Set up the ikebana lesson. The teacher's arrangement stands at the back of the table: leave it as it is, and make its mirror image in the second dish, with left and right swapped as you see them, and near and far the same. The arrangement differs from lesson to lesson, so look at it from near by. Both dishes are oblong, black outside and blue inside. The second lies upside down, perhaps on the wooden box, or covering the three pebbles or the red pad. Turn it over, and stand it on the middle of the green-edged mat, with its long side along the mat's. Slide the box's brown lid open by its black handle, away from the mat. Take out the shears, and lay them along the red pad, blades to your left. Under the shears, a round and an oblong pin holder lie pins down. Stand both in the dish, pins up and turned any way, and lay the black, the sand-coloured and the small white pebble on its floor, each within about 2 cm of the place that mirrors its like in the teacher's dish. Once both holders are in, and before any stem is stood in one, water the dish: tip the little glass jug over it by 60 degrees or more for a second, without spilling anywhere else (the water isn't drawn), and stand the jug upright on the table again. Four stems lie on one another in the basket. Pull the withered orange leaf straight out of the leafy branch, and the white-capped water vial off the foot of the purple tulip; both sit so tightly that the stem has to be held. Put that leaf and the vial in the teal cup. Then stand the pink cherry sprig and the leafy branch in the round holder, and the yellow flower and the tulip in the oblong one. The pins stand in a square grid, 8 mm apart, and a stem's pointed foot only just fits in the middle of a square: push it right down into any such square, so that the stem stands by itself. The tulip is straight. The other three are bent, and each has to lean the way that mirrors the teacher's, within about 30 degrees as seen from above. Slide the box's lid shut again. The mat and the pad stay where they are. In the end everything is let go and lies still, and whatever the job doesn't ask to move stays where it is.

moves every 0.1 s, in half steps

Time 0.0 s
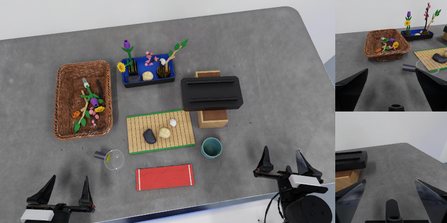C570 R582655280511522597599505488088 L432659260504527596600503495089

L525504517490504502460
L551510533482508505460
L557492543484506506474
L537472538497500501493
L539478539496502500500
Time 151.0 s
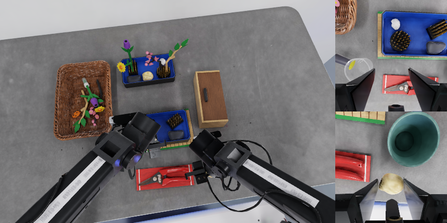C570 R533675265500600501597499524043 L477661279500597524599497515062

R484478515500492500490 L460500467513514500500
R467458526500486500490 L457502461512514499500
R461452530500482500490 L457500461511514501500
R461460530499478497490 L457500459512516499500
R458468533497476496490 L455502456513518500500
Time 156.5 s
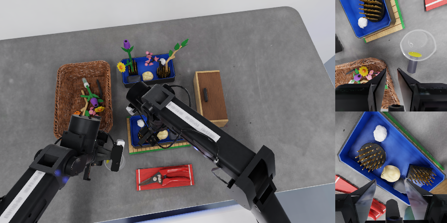C570 R495670296501600501568499574051 L449663285503594535478535409021

L479502552499526506500
L470504563501528507500
L484502539500520504500
L485502540500520504500
L479502552499524506500
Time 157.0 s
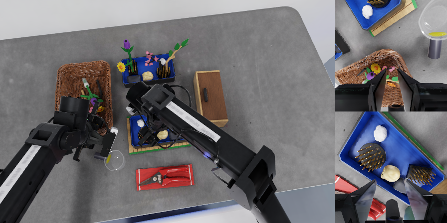C570 R495670296501600501568499574051 L443663298503593536461534414021

L470506563498526508500
L483506536497520505500
L484506532497520505500
L479504548497524505500
L470506561498526508500
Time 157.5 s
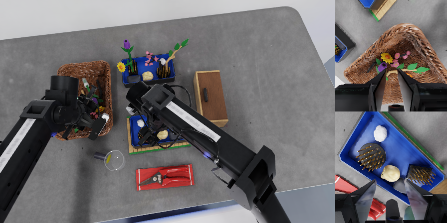C570 R495670296501600501568499574051 L436663312503593536446532422021

L482508533496518505500
L484508532496520505500
L479506548497524505500
L471510555498526508500
L483510532496518505500
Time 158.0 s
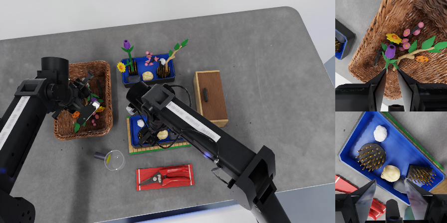C570 R495670296501600501568499574051 L429664324502593537433529432021

L490510524494516504500
L492508525495516502500
L489510523496514503500
L490510515495512502500
L495508511495510502500
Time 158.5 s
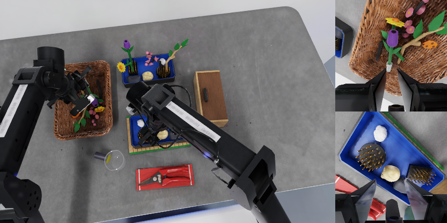C570 R495670296501600501568499574051 L426664332502593537425526440021

L497510507496508500500
L497510505496506500500
L497510507496506500500
L499510506494506499500
L497510505494506499500
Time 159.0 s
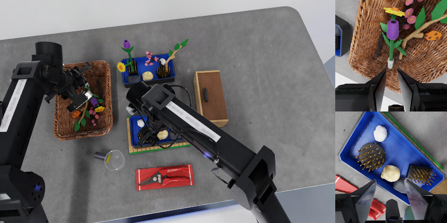C570 R495670296501600501568499574051 L424664335502593537422524443021

L500510500495504497500
L503510495
L505510494
L505510494
L505510494
L505510494
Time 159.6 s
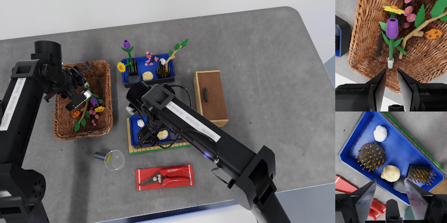C570 R495670296501600501568499574051 L423664336503593536421524444021

L504508495
L502506496
hold
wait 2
L506520505498504499500
L511540510497508496500
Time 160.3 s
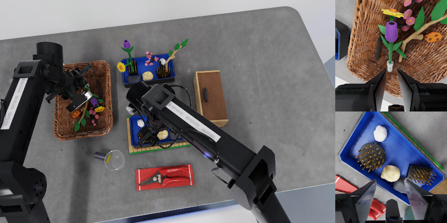C570 R495670296501600501568499574051 L424668335505594534421524444021

L510548516499506497500
L507542517
L505534518
L503530517
L501524512
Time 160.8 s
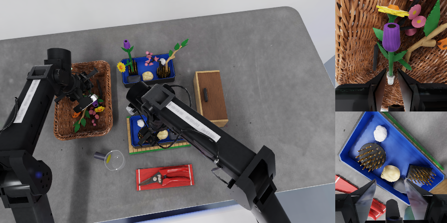C570 R495670296501600501568499574051 L426677338506594533420524446021

L502516510
L503506508
L502504505
L500500504500500500479
L498498504500500500479
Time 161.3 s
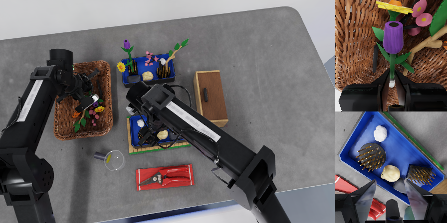C570 R495670296501600501568499574051 L426679339506594533420525446008

L500500500500500500492
L498500499500500500493
L499498502500500500493
L500500500500500500493
L498488499
L498478499
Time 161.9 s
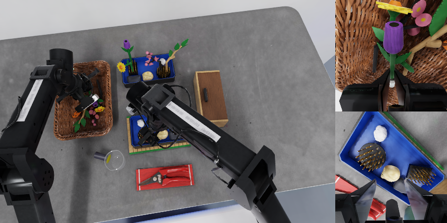C570 R495670296501600501568499574051 L426678339507594533420524446007

L500456500502500501493
L500440500504500500493
L501428498506500501493
L501424498506500501493
L499452497
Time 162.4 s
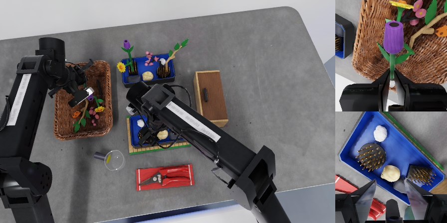C570 R495670296501600501568499574051 L426665340506593536419526447007

L500480496
hold
hold
hold
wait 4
R501482489492504512479 L519492478509510495493
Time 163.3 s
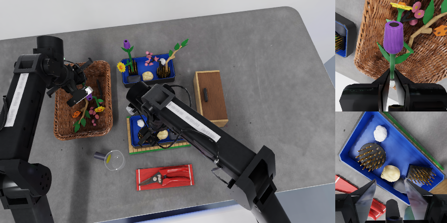C570 R495670296500600500568500574046 L426664338507593536419526447007

R504464478485508522479 L539488457516520490493
R505466480485508522489 L541482471519520489493
R504468482485510522500 L542482473521520488493
R505468476482512524500 L549490459521522488493
R501468479484510523500 L540486468519520489493
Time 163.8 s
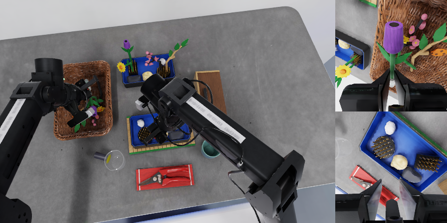C570 R497662291484598490571519568030 L435662327520588543416538462007

R501466480484510523500 L540482473521520488493
R501464476481512526500 L546486460520522487493
R501468480485510522500 L541486466517520488493
R501466480486510524500 L542482467519520489493
R501464476482512527500 L548484456521522488493
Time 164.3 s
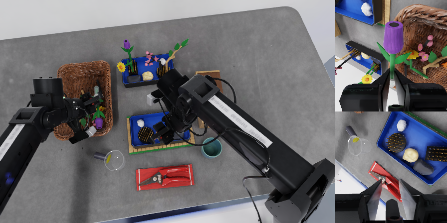C570 R497653286465592481570539560030 L444659318534580550415549481007

R500466482484510523500 L540484464519520489493
R500464482484510523500 L542480465520520487493
R503462475481512526500 L546482456522522486493
R502464481484510523500 L542484465519520489493
R500462482484510523500 L543482465519520489493
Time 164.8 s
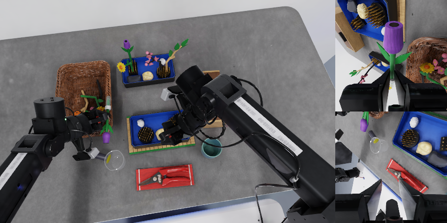C570 R499643281445579473566560545030 L455656305551568553419559503007

R500460478482510527500 L546480456520522487493
R501464480484510523500 L539482461517520488493
R501460480483510525500 L541480462520520487493
R501458479482512527500 L545482453522522486493
R502462483486510524500 L541482460519520489493
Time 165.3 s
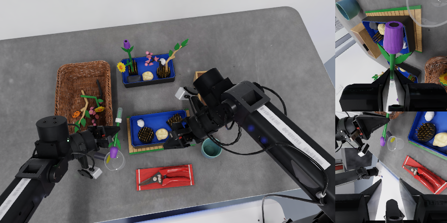C570 R500634276429564470556577531030 L464654294565555551427564523007

R497478492493504514500 L541480460519520489493
R496494498496502505500 L545480453520520487493
L540480459518518486493
L541478460520520487493
L545478453520522485493
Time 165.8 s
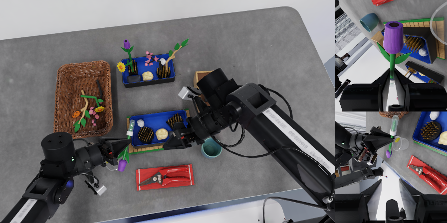C570 R500633275427561469554579529030 L474651283577543547438566542007

L540480459517520488493
L538480458518518486493
L538480458518518486493
L538480458517518488493
L522482477512510493493
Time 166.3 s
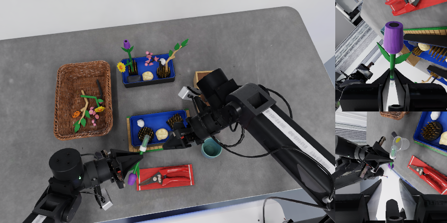C570 R500633275427560469554580528030 L483648274587531539450565558007

L518486482510508494493
L519488480508508493493
L518488477509510491493
L516488481508508493493
L513490486507506495493
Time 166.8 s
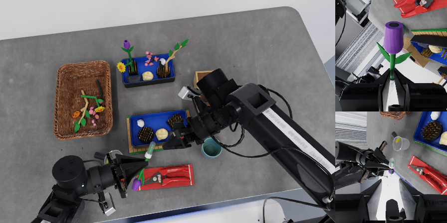C570 R500633275426560469553580528030 L487646269590525535458564564007

L512490488507506495493
L511490487507506495493
L511490487506506496493
L511492487506504496493
L506494492
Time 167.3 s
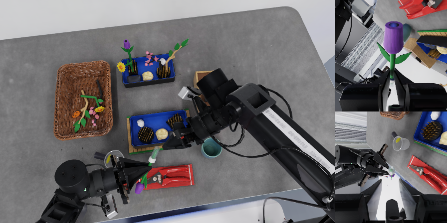C570 R500633275426560469554580528030 L489645266592522532462562568007

L501494498
L500494500
L500496500
L500496500
L502494501
L500496500
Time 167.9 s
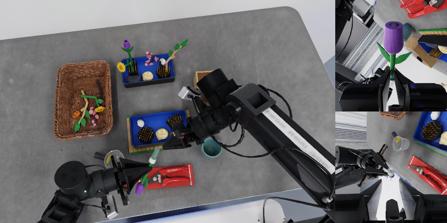C570 R500633275426560469554580528030 L489645266592521532462562569007

hold
hold
hold
hold
R482516491501500503500
R462532482499502506500
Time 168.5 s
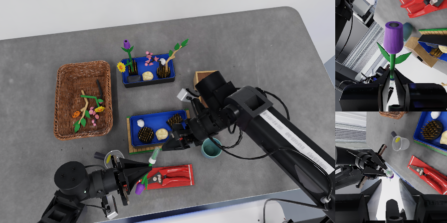C570 R499634275426560469554580528030 L489645266592521532462562569007

R456530481
R459518489
R471510495
R478510496
R489506499
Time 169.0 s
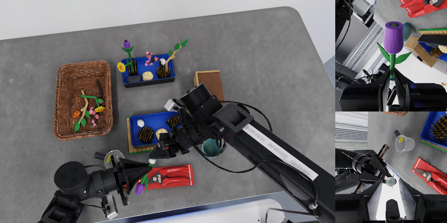C570 R491640271424557469551582527030 L489645266592521532462562569007

R495504502
R500504504504500497470
R501504503504500497470
R499500502503500499484
R499500502503500499484
R501500503503500499484
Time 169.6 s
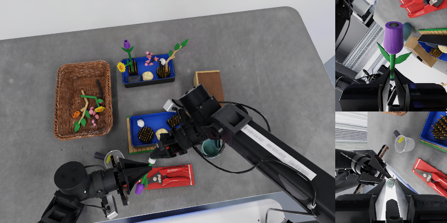C570 R490640271425558469551581527016 L489645266592521532462562569007

R504496506
R507492512
R512488517
R514486522
R521478535
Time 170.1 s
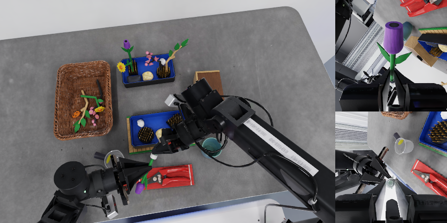C570 R492638274425559469552581528016 L489644266592521533462561569007

R526474537
R533470542
R531468542500500500486
R517480519497498501486
R506492501497496501486
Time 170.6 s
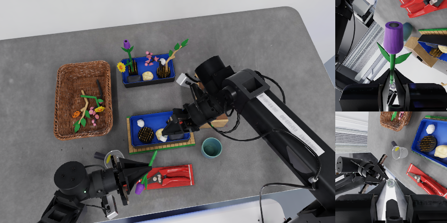C570 R498632284425560471553580529014 L489645266592521532462562569007

R501498494
R498496495
R497496496
R497496496
R499496497
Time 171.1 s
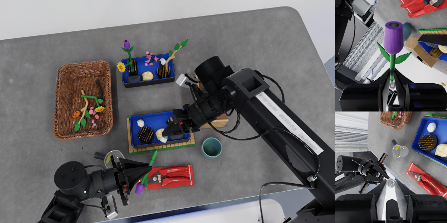C570 R498632283425559470552580529014 L489645266592521532462562569007

hold
hold
hold
hold
R517514502508508488490 L499500502458492486493
R536528504518516477490 L499500502418484472493
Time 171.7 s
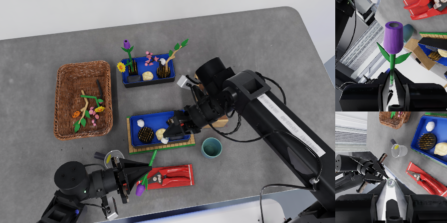C570 R500633282427562473555578529014 L489645266593521532464573558007

R548538507524520469490 L500500500393478464493
R549540513525522467490 L501498503388476461493
R549542513525522467490 L501498503386476460493
R550540511525522467490 L499498502384476460493
R550538511526522468490 L499496502386476460493
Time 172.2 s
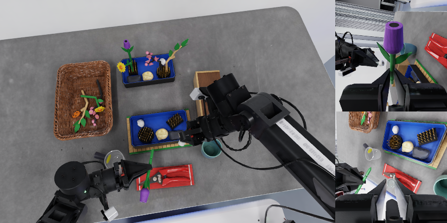C570 R511642283442582496576556532014 L489645265593520531488596474007

R551538514526522468490 L499496502385476462493
R551536514526524468490 L510502529410482479493
R551536514526524468490 L523506558436490496493
R534520512519516480490 L516508541466496501493
R533520514519516480490 L517512539471498506493
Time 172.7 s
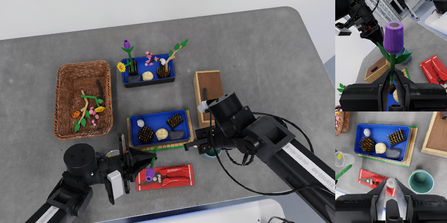C570 R521650283462591516590532530014 L493646273592527528502569428007

R541526511520518476490 L524510556466498506493
R535520510517516479490 L518508542473498505493
R536518513519518480490 L516512541471498506493
R541524511523520476490 L522510555465498508493
R535518510519516480490 L517508539473498505493
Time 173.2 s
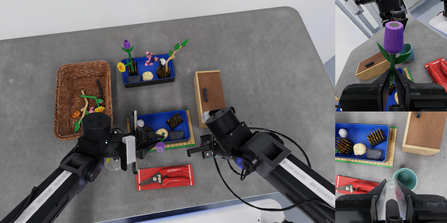C570 R528656284478593529596515525014 L498647284591536522500553415007

R532522511519516483490 L517512539471498506493
R534530512519516483490 L525512554465500508493
R528522511516514485490 L517510539473500505493
R518526513513510491490 L517514535471500506493
R513542511512508494490 L524510552466500506493
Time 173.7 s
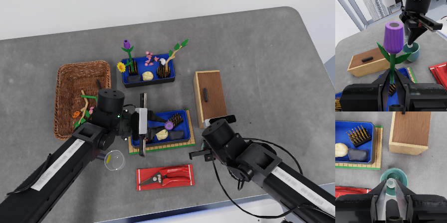C570 R533662284491592539598502519014 L502649295589544514498535406007

R512532508509508495490 L518508537473500505493
R506530510507506499490 L517512533469500505493
R504538511507506499490 L525510550463500507493
R505530507505506498490 L518512536471500504493
R505518509504506500490 L512520521473500505493
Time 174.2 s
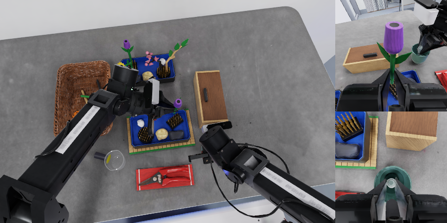C570 R534672284493592540598499518014 L507651307586551505498513401007

R504516511506504501490 L517520530474500503493
R505514507505504498490 L512536521479500501493
R504504506505504498490 L505550503487502500493
R505498504505504498514 L503530499494502499493
R507498503503504499511 L502512501
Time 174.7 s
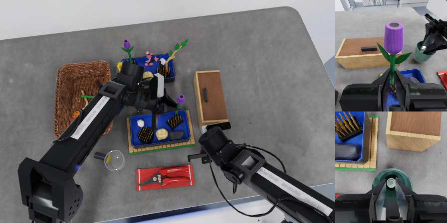C570 R534675285493591541598500518020 L509658311585553499498501400007

R507498503503504499508
R505498503
R505500503
hold
hold
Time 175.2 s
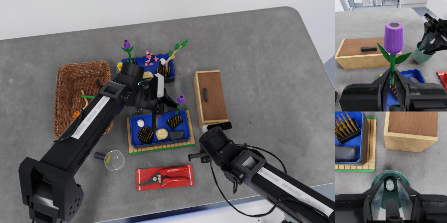C570 R535674285494590542599499516024 L509658311585552498497501400007

hold
R503474499
R503452499
R500444500
R500468500
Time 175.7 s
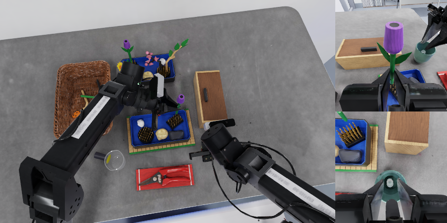C570 R535667285494590542599500516024 L509658311585552498497501400007

R501476498
R500472500
R499468502
R499474502
R499480502
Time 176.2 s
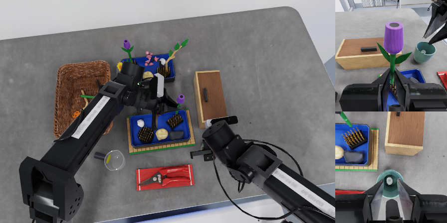C570 R535662285494591542599499516024 L509658311585552498497501400007

R499480502
R499480502
R499480502
R499484502
R499488502
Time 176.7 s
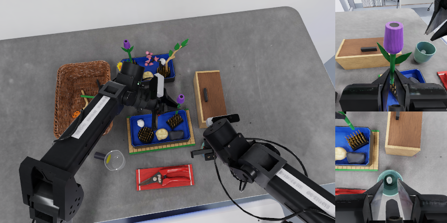C570 R535659285494591541599499516024 L509658311585552498497501400007

R499492502
R498494504
R498494504
R498494504
R499496502
